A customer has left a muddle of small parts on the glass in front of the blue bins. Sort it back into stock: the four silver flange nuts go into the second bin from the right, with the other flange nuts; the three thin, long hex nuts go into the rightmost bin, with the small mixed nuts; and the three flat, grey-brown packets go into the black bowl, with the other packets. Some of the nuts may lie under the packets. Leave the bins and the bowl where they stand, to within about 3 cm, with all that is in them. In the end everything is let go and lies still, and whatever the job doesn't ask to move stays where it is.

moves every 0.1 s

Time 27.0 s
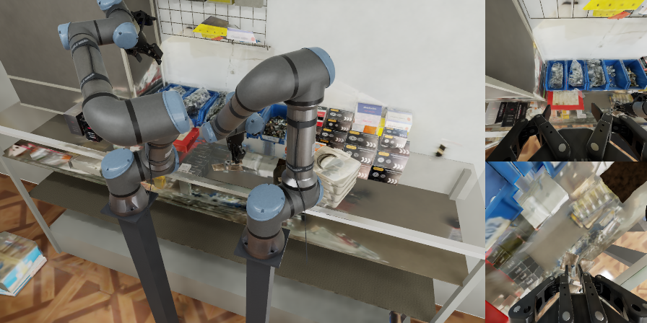C541 R492745530500600500548500412023 L407647567518587546594498467088

R501504500
R501503500500501499476
R501502500500501499476
R501501500500500499476
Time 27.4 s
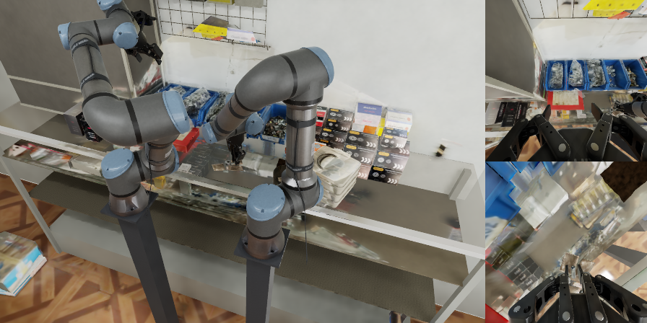C541 R492746530500600500548500412018 L407647567518587546594498467088

hold
R500500500500500500487
R500500500500500500492
R500500500500500500492
R500490500500500500492
R500480500
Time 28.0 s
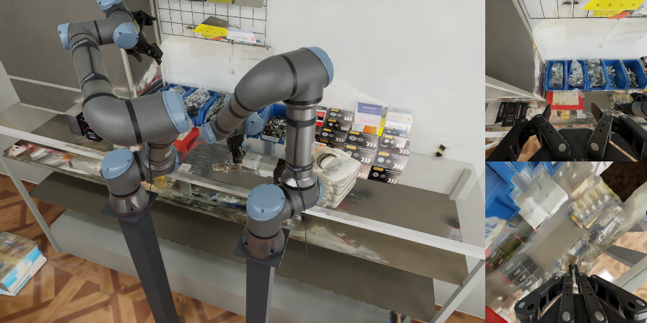C541 R492746530500600500548500412008 L407647567518587546594498467088

R500455500
R499432501
R502412504
R506399507
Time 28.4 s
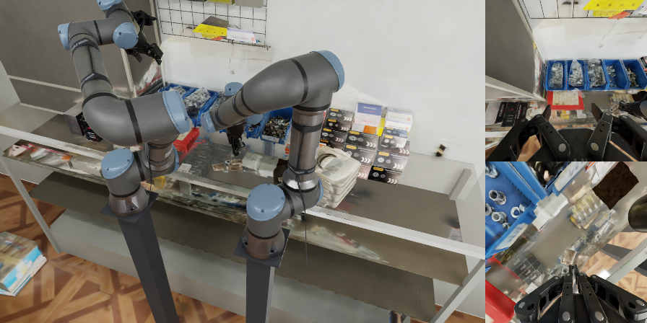C541 R492732531501600500548500412008 L407647567518587546594498467088

R521401522
R536407536
R552429552
R565449565
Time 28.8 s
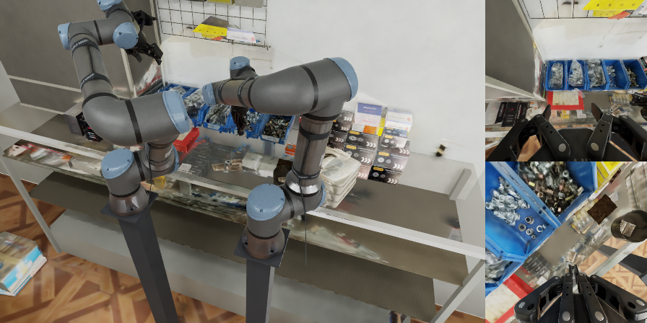C541 R499711538501600500548500412008 L407647567518587546594498467088

R573469574
R578483579
R581494582
R582502583
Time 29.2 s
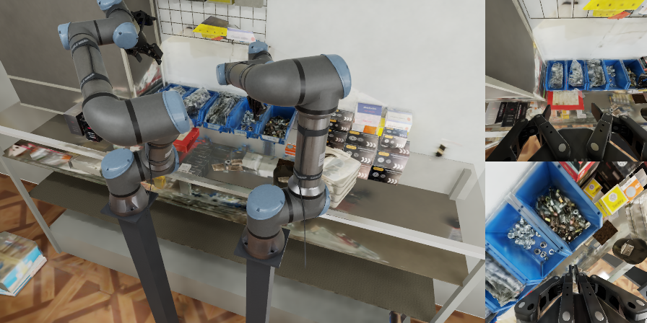C541 R514705554501600500548500412008 L407647567518587546594498467088

R578519578
R572534573
R556546556
R542554542
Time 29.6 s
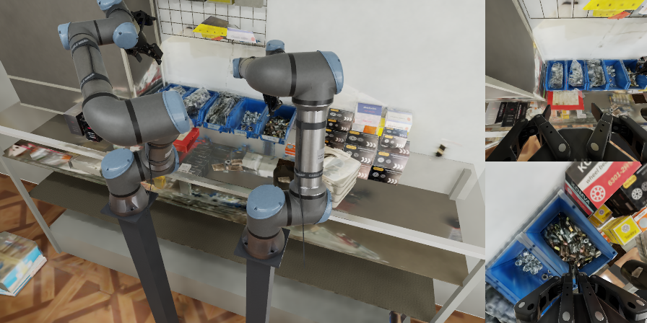C541 R532710573501600500548500412008 L407647567518587546594498467088

R527549526
R516543516
R509531509
R505523504
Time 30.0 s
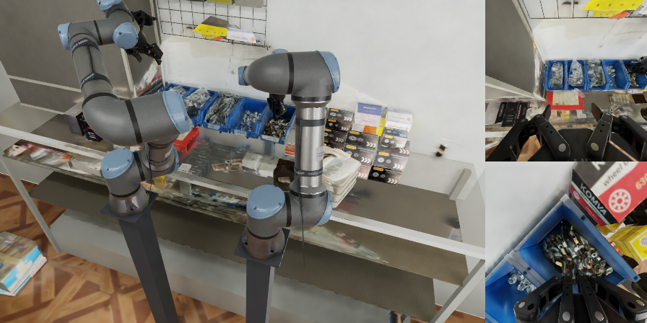C541 R539722579501600500548500412008 L407647567518587546594498467088

R503515502500500501514
R502509501500500501512
R501505501500500501512
R501502501500500500512
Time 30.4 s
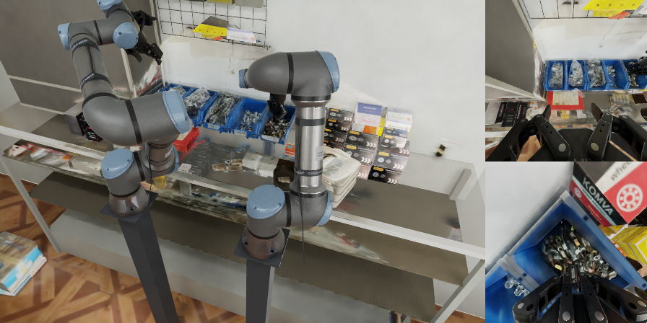C541 R539725579500600500548500412017 L407647567518587546594498467088

R500501501500500500508
hold
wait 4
R500488499
R499478499
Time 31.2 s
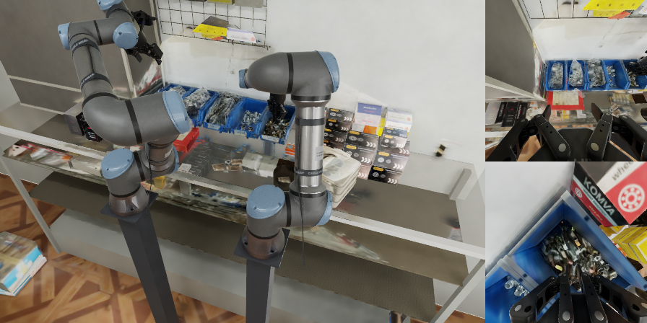C541 R539725580500600500548500412020 L407647567518587546594498467088

R491454491
R482433485
R462431468500501500522
R445434453500503500522
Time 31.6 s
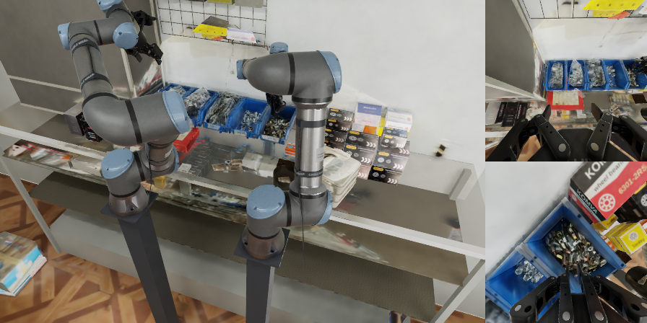C541 R535712576500600500548500412020 L407647567518587546594498467088

R429452439500507500522
R418470429500511500522
R412487423500515500512
R410499420500519500500
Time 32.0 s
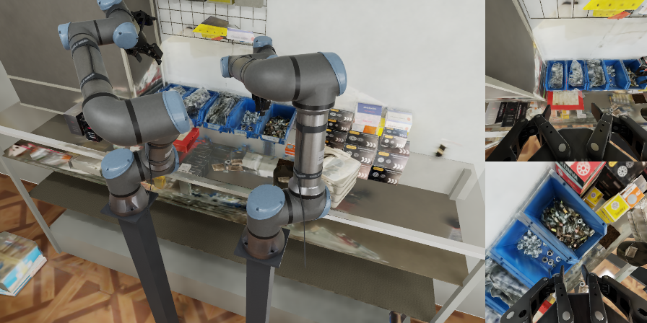C541 R516703561500600500540500408042 L407647567518587546594498467088

R412518422500521500500
R415534425500522500500
R426557434500522500500
R435575442500521500500
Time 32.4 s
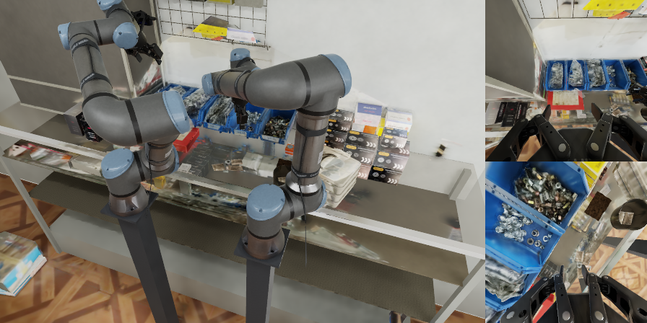C541 R495710544500600500523500403042 L407647567518587546594498467088

R449583453500517500500
R460586462500513500500
R471574472500508500500
R479561479500505500500
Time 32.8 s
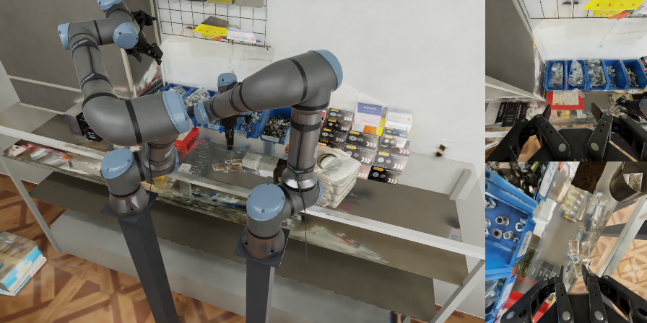C541 R484730534500600500511500401042 L407647567518587546594498467088

R486544485
R491530490
R495519493
R497511496
